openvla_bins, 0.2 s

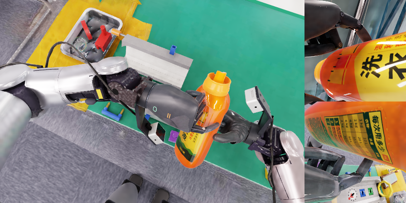R 134 58 496, -91 24 -35, -42 -57 70, 80, tips 45 93 143, 58 158 151, 32 95 72, 10 104 72, -13 111 70. L 117 22 462, 88 -17 44, -45 -59 67, 71, tips 47 -106 135, 49 -161 153, 18 -97 70, -3 -104 71, -18 -108 68. Camera 759, 0 -28 -96

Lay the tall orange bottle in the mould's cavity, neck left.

129 128 127 128 127 128 251 127 114 132 128 129 128 128 128 128 128 128 128 128 128 128 128 127 128 128 128 128 163 127 125 125 128 126 128 128 128 128 128 128 128 128 128 128
